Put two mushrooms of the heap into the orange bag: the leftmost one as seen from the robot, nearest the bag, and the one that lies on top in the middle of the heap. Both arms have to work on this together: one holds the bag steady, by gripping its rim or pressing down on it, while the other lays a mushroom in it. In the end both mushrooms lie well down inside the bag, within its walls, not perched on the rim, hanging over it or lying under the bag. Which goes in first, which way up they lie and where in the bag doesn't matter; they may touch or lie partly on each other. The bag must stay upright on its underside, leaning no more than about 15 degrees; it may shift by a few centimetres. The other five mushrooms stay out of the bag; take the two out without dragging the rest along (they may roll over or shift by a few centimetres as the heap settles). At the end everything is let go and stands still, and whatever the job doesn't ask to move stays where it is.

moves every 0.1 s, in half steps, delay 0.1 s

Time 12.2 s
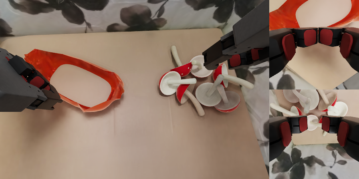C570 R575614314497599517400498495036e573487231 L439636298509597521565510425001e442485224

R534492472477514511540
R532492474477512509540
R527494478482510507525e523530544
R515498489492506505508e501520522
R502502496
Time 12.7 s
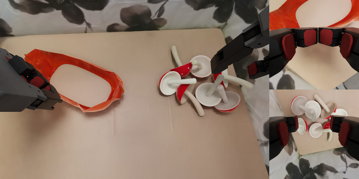C570 R583612309491600501401491507106e583490242 L439636298509597521565511425001e442485224

L500500500
hold
hold
R498520498500498500495
R496540498500496498495 L500502500
R496552498498496498492
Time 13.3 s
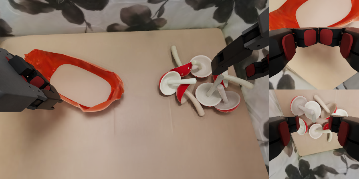C570 R583614309490600500401490506100e582491243 L439636298509597521565511425001e442485224

R494558498498496500492
R496556498500498500492
R496548500500500500492e482522505
R496540500500500500492e486520507
R496536498500500500492
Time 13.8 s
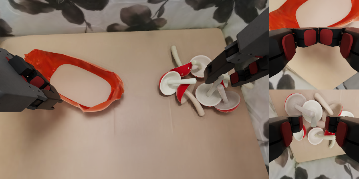C570 R581628308491600499401491504078e579497246 L439636298509597521565511425001e442485224

R498526500500500500492
R498516500500500500495
R498508500500500500492
R500502500500500500492
R500500500500500500492
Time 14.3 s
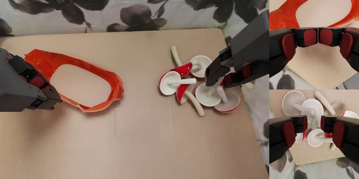C570 R581633308491600499400491504055e578499246 L439636298509597521565511425001e442485224

R500500500500500500492
R500500500500500500492
R500500500500500500492
R500500500500500500492
R500500500500500500492
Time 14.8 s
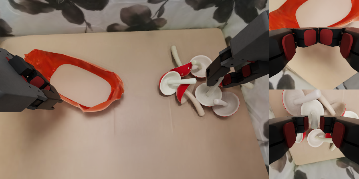C570 R581633308491600499400491504034e578499246 L439636298509597521565511425001e442485224

R500500500500500500492
R500500500500500500492
R500500500500500500495
R500500500500500500492
R500500500500500500495
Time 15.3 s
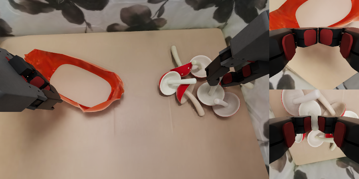C570 R581633308491600499401491504014e578499246 L439636298509597521565511425001e442485224

R500500500500500500493
R500500500500500500496
hold
hold
hold
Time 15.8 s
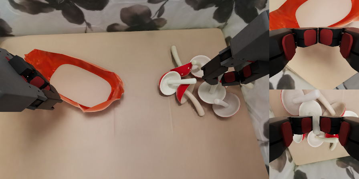C570 R581633308491600499401491504003e578499247 L439636298509597521565511425001e442485224

R495482512500500500506
R489462521
R488458523
R488456523
R489454519
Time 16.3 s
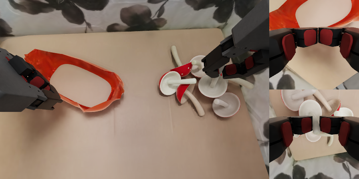C570 R578626312491600500400491504003e579500248 L439636298509597521565511425001e442485224

R491452519
R495436518
R497422514
R499424512e509514515
R499432510e509524519
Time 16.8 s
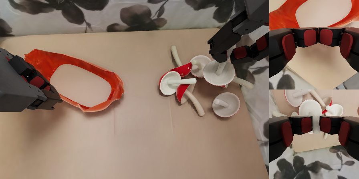C570 R576608318491600500400491503003e583501251 L439636298509597521565511425001e442485224

R498466500
R500494498
hold
hold
hold
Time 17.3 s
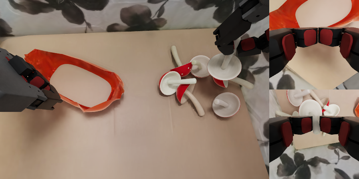C570 R576602318491600499401491504003e584504253 L439636298509597521565511425001e442485224

hold
R466498496502494506490
R431494490503486512498
R397492485505478516498
R377490484507474518498
R367494482509474519498
R367496482509474519498
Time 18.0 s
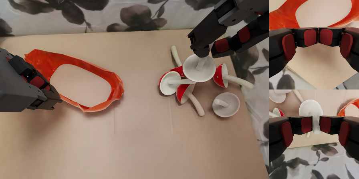C570 R552601315478598500403478487003e579500248 L439636298509597521565511425001e442485224

R367500482509476519498
R369508482509476519498
R369514484511476519498 L500502500
R369518482511478517498e487496485
R369526482511480517498e489502489
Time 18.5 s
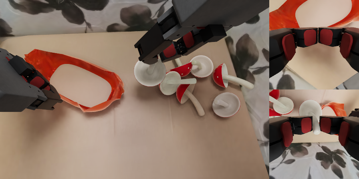C570 R516603309461592502414464463003e572498241 L439637298509597521565511425001e442485224

R373530482513480517498
R379536484513480515498
R381540482511480515498
R419558487507486508498e501530518 L500498500
R458576493504494504498
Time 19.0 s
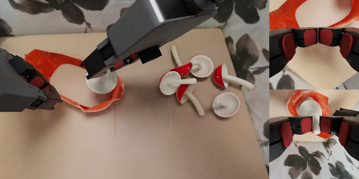C570 R484612304448585503428458445003e568503240 L439637298509597521565511425001e442485224

R484580499
R496578500
R500558500
R500542500
R498520500 L500500500
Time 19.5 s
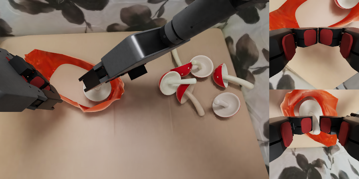C570 R481631304447585503429457444003e568510244 L439637298509597521565511425001e442485224

R500504502
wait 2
L500502500
hold
R500500500500500500540
R500498500500500500540
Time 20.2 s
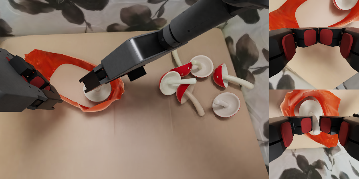C570 R481632304447585503429458443014e568511245 L439637298509597521565511425001e442485224

R502496498500500500537
R502494498500500500514
R516464501
R530436500e532450496
R566436502506490494540e543438493
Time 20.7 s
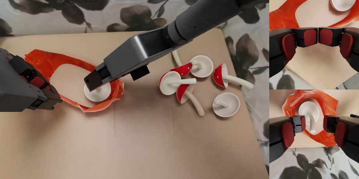C570 R483628303447585503430458443063e570507244 L439637298509597521565511425001e442485224

R602450504511482487540
R620470506513476485515
R624484506515474485500
R626490508513474483500
R624490508513474481500e511474485
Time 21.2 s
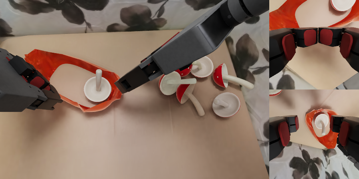C570 R512619305457590502438473426106e580493242 L439637298509597521565511425001e442485224

R624492506511472481500e501478484
R626490506509472483500
R624492504507474482500
R626492506509474481500e497488488
R602492504507478482500e481496489
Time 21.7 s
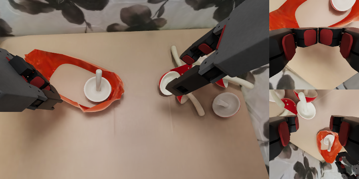C570 R546616307473596502457490410106e585488240 L439637298509597521565510425001e442485224

R578492501503484486500
R542496501500492494500
R510500501
Re490502497
Re488502497
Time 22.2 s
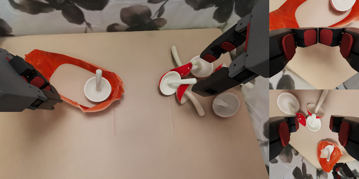C570 R559615307480598502465495406106e584487239 L439637298509597521565510425001e442485224

hold
hold
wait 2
R496518502498500496495
R490538501499502492495
R486550501497504492492
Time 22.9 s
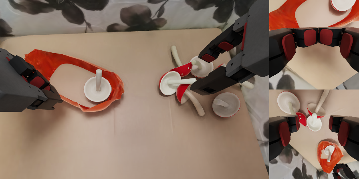C570 R559617308482598502465496406101e581489240 L439637298509597521565510425001e442485224

R486552501497504492492e457552515
R490550499498500494492e463542510
R492548497498500498492
R494544500498500500492
R496540500500500500492
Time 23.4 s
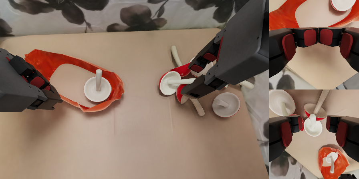C570 R556631307487599500463495407080e573498242 L439637298509597521565510425001e442485224

R494532500500500500492
R496526502500500500492
R500516498500500500492
R500504500500500500492
R498500500500500500492
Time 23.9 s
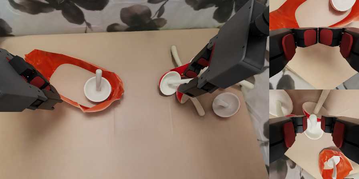C570 R555637307487599500463495407056e572501244 L439637298509597521565510425001e442485224

R500500500500500500492
R500498502500500500492
R500500500500500500492
R500500500500500500492
R500498502500500500492
